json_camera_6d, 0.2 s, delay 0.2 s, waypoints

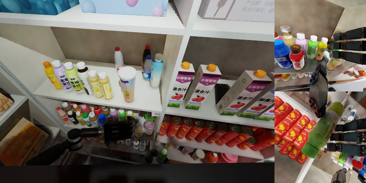R 160 434 790, 49 -57 66, 87 41 -29, 27, tips -112 -60 135, -119 -122 126, -81 -124 123, -49 -130 117. L -95 255 805, -12 -1 99, 77 -63 8, 52, tips -110 62 133, -115 121 137, -91 140 134, -67 158 125. Base. Camera 951, 0 -68 -74
{"right": {"position": [0.160, 0.434, 0.790], "rotation": [0.105, -0.713, -0.693, 0.866, 0.409, -0.290], "gripper": 0.027, "thumb": [-0.112, -0.060, 0.135], "index": [-0.119, -0.122, 0.126], "middle": [-0.081, -0.124, 0.123], "ring": [-0.049, -0.130, 0.117]}, "left": {"position": [-0.095, 0.255, 0.805], "rotation": [-0.627, -0.774, -0.081, 0.770, -0.633, 0.085], "gripper": 0.052, "thumb": [-0.110, 0.062, 0.133], "index": [-0.115, 0.121, 0.137], "middle": [-0.091, 0.140, 0.134], "ring": [-0.067, 0.158, 0.125]}, "base": [0.000, 0.000, 0.000]}

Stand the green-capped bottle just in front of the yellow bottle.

{"right": {"position": [0.159, 0.433, 0.790], "rotation": [0.107, -0.715, -0.691, 0.866, 0.409, -0.288], "gripper": 0.025, "thumb": [-0.111, -0.060, 0.135], "index": [-0.119, -0.123, 0.127], "middle": [-0.081, -0.125, 0.124], "ring": [-0.048, -0.130, 0.117]}, "left": {"position": [-0.245, 0.241, 0.804], "rotation": [-0.904, -0.423, -0.054, 0.390, -0.871, 0.298], "gripper": 0.051, "thumb": [-0.110, 0.062, 0.133], "index": [-0.115, 0.121, 0.137], "middle": [-0.091, 0.140, 0.134], "ring": [-0.067, 0.158, 0.125]}, "base": [0.000, 0.000, 0.000]}
